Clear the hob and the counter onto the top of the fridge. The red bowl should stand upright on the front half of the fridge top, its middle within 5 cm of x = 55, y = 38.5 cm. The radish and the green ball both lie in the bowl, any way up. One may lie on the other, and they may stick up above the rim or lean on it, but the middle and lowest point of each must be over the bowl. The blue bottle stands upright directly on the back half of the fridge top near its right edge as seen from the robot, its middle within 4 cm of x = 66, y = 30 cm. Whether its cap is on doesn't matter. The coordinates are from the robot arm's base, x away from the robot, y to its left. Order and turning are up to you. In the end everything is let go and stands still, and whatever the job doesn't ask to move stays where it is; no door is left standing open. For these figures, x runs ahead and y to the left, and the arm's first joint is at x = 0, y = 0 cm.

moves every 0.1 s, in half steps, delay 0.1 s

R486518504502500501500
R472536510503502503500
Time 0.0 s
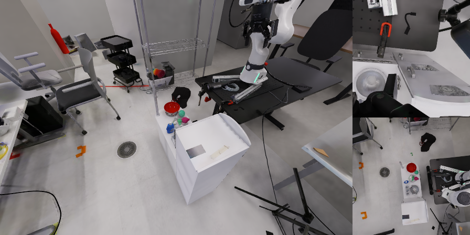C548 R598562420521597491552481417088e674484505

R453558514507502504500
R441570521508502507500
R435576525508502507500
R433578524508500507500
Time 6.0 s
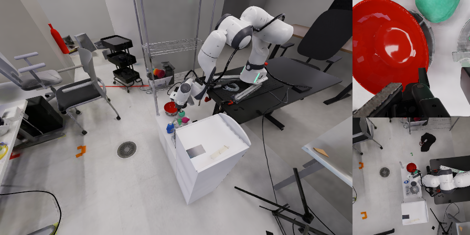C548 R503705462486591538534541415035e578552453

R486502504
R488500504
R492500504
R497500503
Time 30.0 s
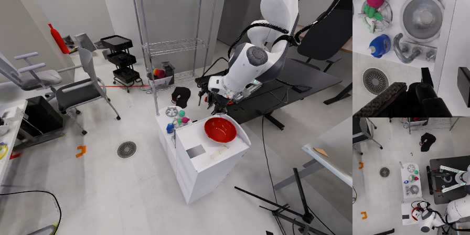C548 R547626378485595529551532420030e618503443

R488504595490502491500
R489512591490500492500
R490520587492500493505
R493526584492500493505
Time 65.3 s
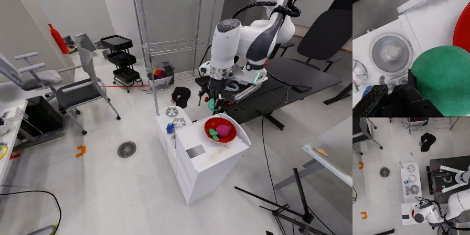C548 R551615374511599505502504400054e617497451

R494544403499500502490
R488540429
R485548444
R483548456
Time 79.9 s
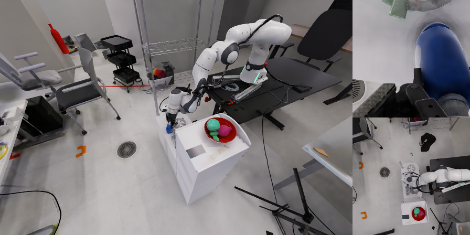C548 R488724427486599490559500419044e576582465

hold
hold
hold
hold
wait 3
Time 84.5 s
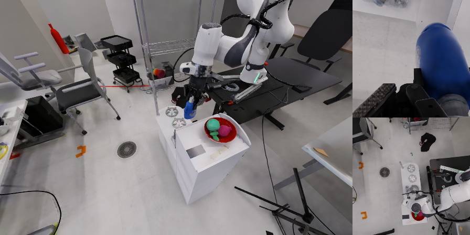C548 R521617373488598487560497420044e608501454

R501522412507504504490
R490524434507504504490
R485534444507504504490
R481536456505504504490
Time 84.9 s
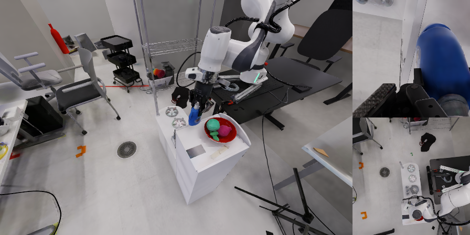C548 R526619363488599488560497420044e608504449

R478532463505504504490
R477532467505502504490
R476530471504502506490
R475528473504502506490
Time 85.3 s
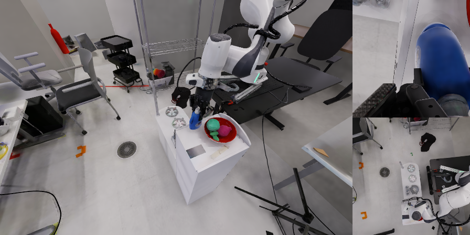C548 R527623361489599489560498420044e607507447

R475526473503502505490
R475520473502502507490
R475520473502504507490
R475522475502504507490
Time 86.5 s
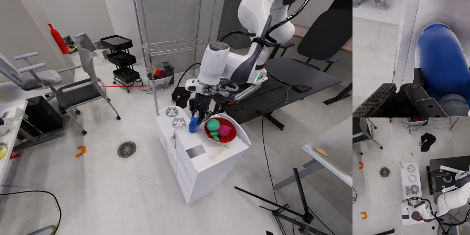C548 R527629360488599490559499420044e605510445

R483504482
R487504487
R495504496
R499504502
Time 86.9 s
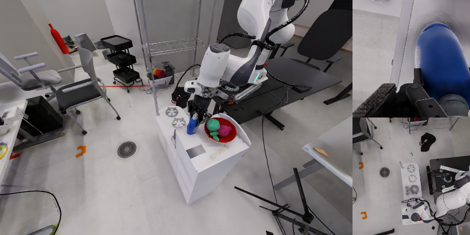C548 R524629357486598490559500419044e605512443

R503504505
R504504506
R504504506
R504504506
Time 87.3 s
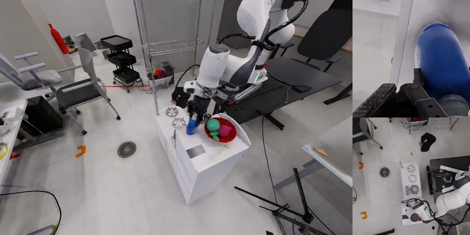C548 R524629357486599490559500419044e604513443

R504502506500500500528
R504500506500500500528
R504500506500500500528
R504496506500500500522
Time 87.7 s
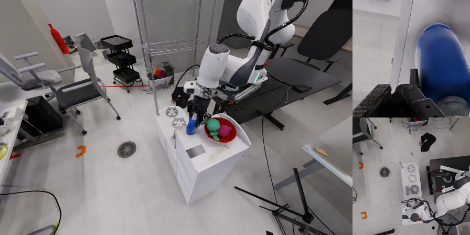C548 R524630357486599491559501419055e604513442

R506462506498500499513
R509432505
R514400509
R522376516
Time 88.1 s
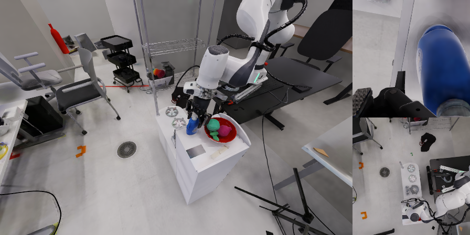C548 R523629357486599491559501419072e604513443

R527370519
R533376521
R535394522
R537412523
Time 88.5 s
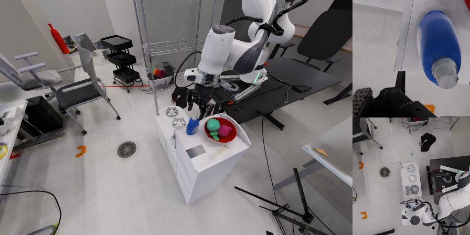C548 R523614357485598491558501419072e608507446

R537432521
R536446520
R534460518
R532470517
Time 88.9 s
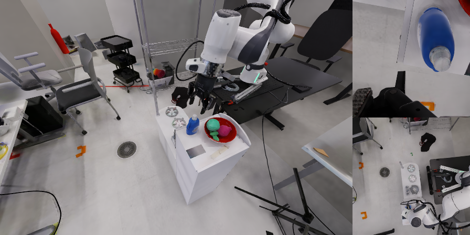C548 R524606358485598491558502419072e610504448

R531476514
R529480514
R529478514
R529478514
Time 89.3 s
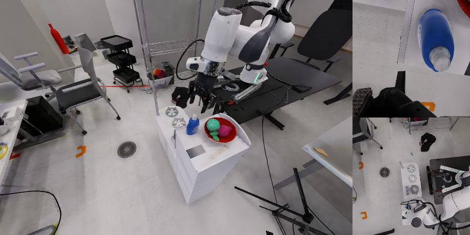C548 R524605358485598491558502419072e611503449

R528478511
R522484509
R515492507
R506500506
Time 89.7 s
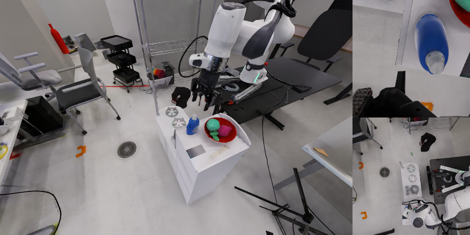C548 R528602360486599491558501419072e612500451

R499506502
R494506498
R491504495
R492502493
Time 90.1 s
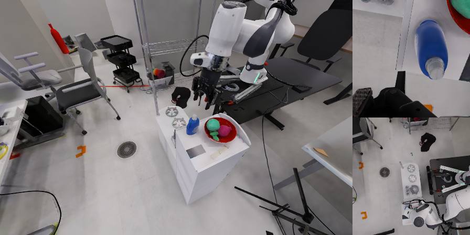C548 R529602361487599491558500419072e613499452

R492502491
R494502492
R494502492
R492502491
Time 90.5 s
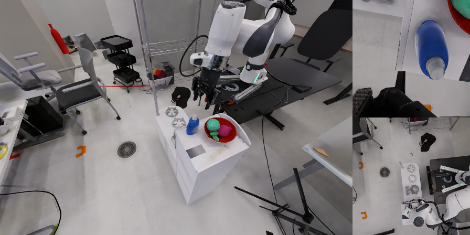C548 R529602361487599490559500419072e613499452

R492502493
R494502494
R496502494
R497502497
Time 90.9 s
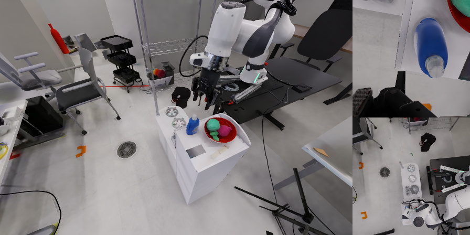C548 R528602360487599490559500419072e613499452

hold
hold
hold
hold
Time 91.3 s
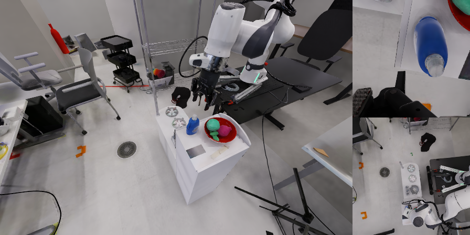C548 R528603360486599490559500419072e612500451

hold
hold
hold
hold
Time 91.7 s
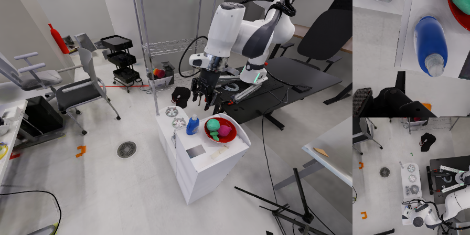C548 R528603360486599490559500419072e612500451

hold
hold
hold
hold
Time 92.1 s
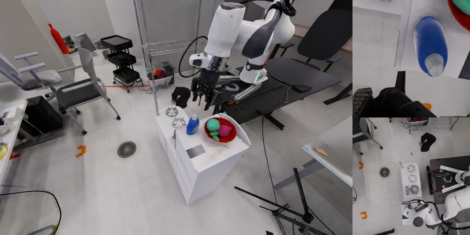C548 R528603360486599490559500419072e612500451

hold
hold
hold
hold
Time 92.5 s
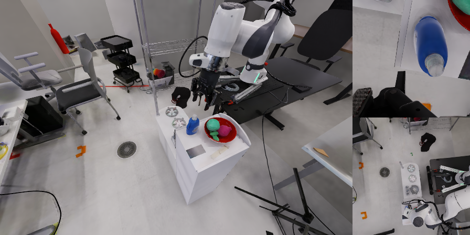C548 R528603360486599490559500419072e612500451

done
